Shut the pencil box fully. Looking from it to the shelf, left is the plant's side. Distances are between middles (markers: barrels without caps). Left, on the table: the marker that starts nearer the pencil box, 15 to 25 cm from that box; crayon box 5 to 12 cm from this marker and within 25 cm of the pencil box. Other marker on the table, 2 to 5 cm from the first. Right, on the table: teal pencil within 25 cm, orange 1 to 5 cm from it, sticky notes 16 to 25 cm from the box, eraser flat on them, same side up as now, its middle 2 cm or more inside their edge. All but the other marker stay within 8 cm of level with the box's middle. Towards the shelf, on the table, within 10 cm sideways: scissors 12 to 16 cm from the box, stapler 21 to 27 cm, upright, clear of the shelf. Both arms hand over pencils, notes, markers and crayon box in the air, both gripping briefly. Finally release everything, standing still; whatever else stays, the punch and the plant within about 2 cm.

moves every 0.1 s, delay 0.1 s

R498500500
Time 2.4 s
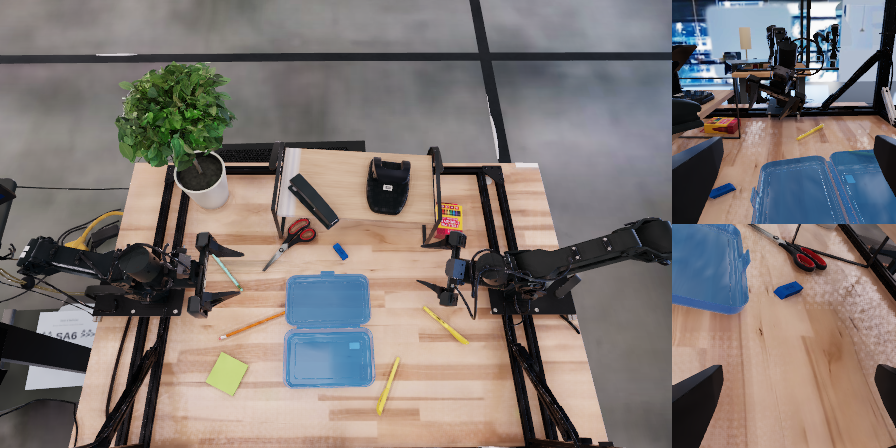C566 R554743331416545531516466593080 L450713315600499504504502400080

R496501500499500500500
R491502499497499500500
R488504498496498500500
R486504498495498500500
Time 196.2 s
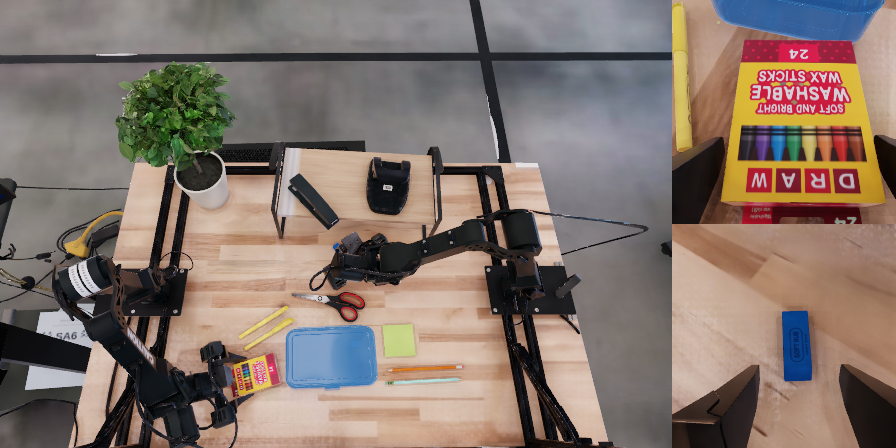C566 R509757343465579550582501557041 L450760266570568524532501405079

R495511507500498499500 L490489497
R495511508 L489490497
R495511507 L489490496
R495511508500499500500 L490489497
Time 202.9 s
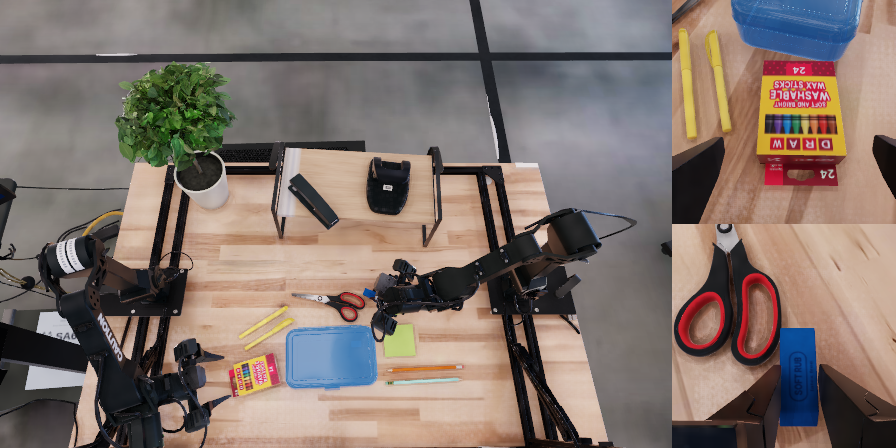C566 R526758314444579524538500592018 L441745265570567524532501405079

R507499489500494500490
R508500488500494500490
R509501487500495500490
R509501487499494500490
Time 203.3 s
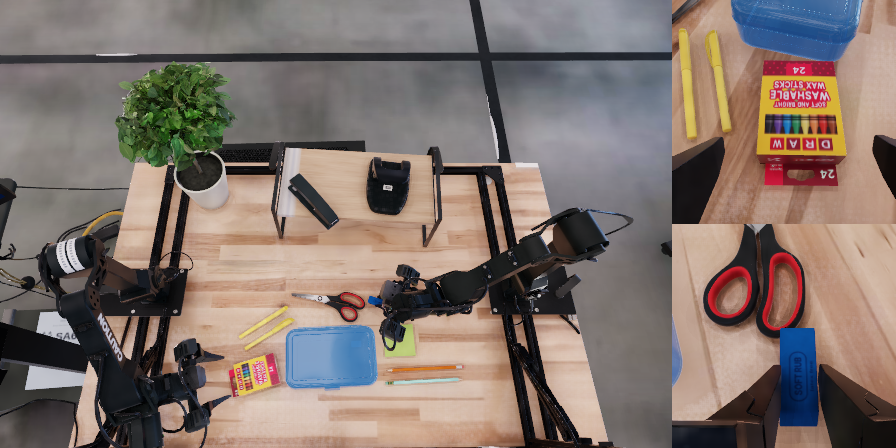C566 R529758310442579519530500595018 L441745265570567524532501405079

R508500487500494500490
R507500488500494501490
R507500488500494500490
R508500489500495500490
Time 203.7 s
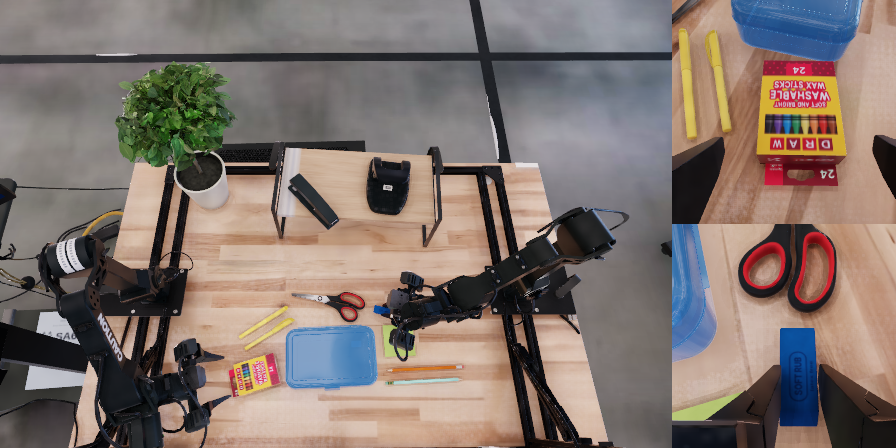C566 R532758304440579514522500597018 L441745265570567524532501405079

R507499487500494500490
R508501487500494500490
R508501488500494500490
R508501488500494500490
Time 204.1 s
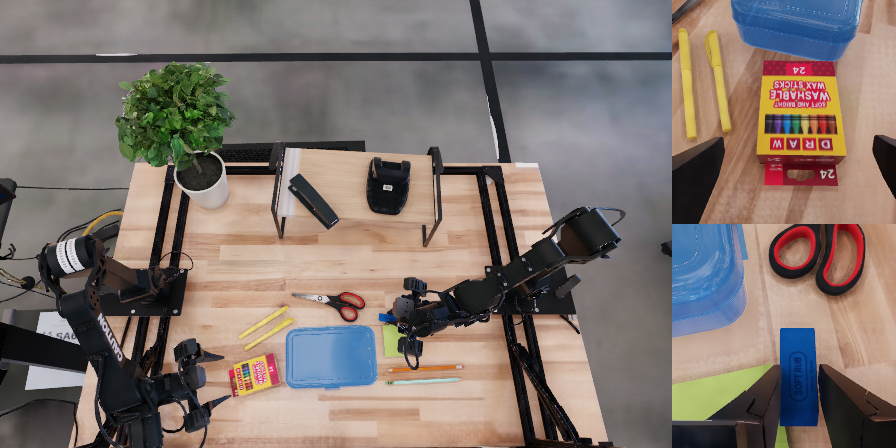C566 R535759299440579509514500599019 L441745265570567524532501405079

R508500487500494500490
R508501488500495500490
R507500488500494500490
R507501487500494500490
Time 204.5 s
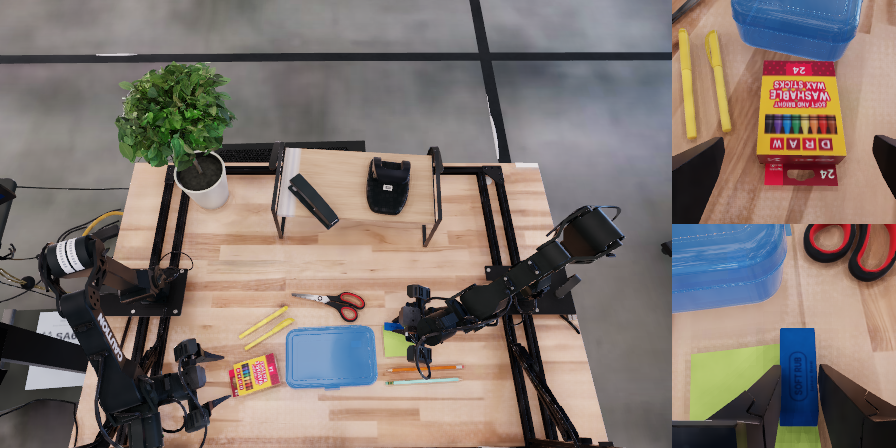C566 R538759294439579504506500600019 L441745265570567524532501405079

R507501487500494500490
R507501488500495500490
R506503491500496500490
R505506492500496500490
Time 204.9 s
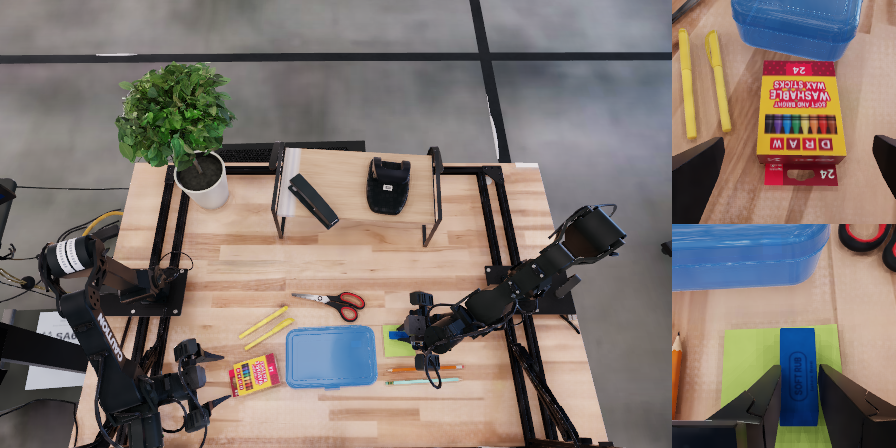C566 R541759289439579499499500600019 L441745265570567524532501405079

R503508496
R501509498
R500507500
R500504500
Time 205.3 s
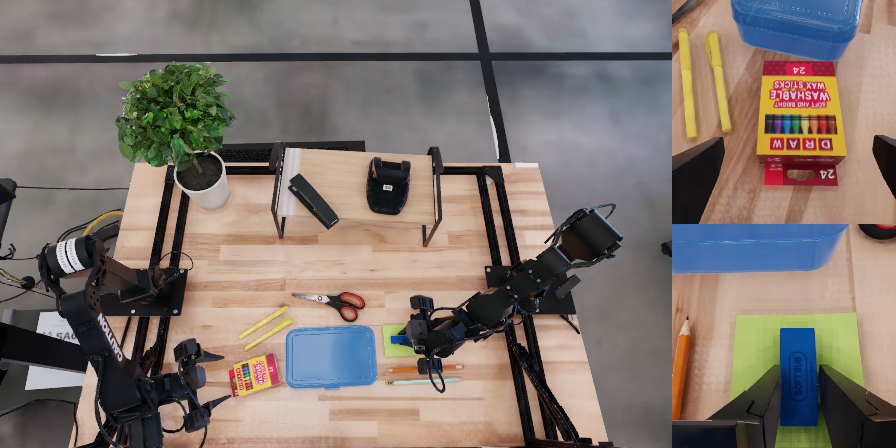C566 R542762288439579497496500600019 L441745265570567524532501405079

hold
hold
R500500500500500500518
R500500500500500500518
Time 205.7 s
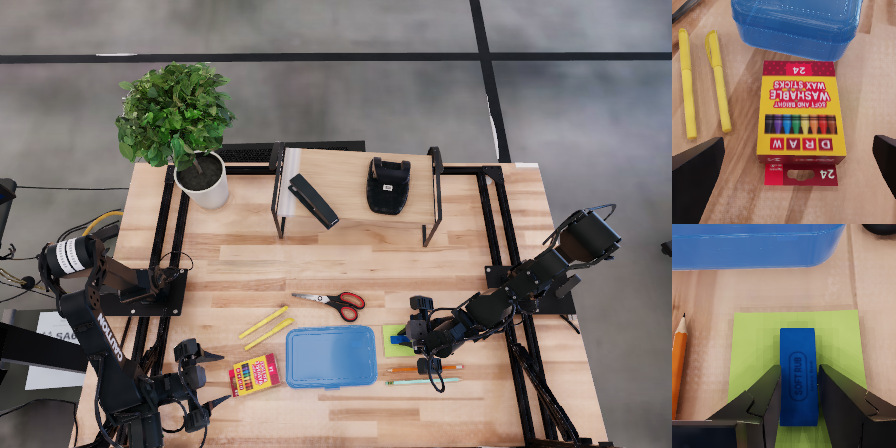C566 R542763288439579498496500600019 L441745265570567524532501405079

R500500500500500500515
hold
hold
hold
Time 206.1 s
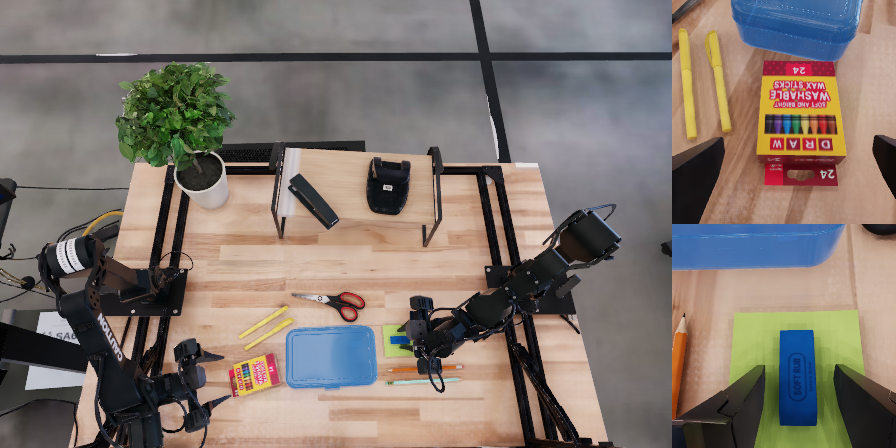C566 R542763288439579498496500600035 L441745265570567524532501405079

hold
R501498500
R502497500
R506493501
R508490502
R509488502
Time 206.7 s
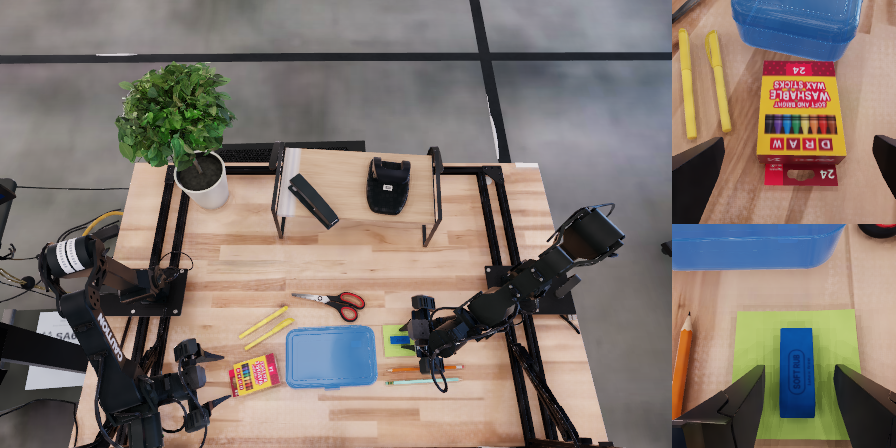C566 R543761288439579497495500600035 L441745265570567524532501405079

R505491501
R500493505500502500500
R495492509499504500500
R495492509499504500500
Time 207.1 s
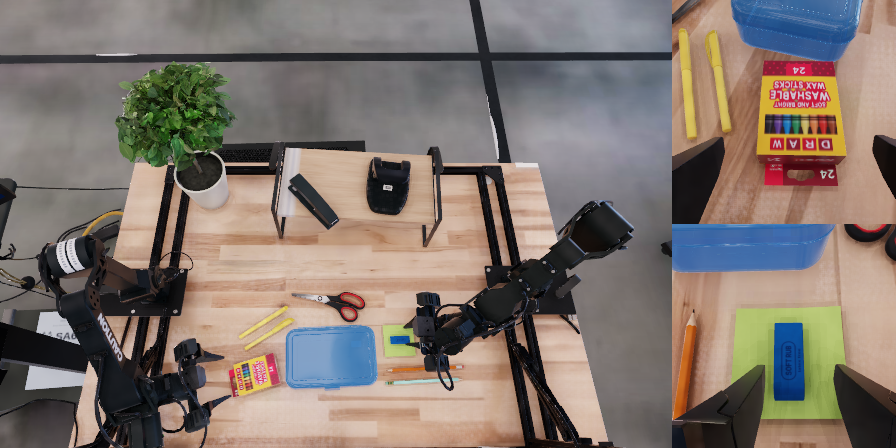C566 R544757289439579498497500600035 L441745265570567524532501405079

R494493508500503500500
R493493509500504500500
R492492511500504501500
R492492511500504501500
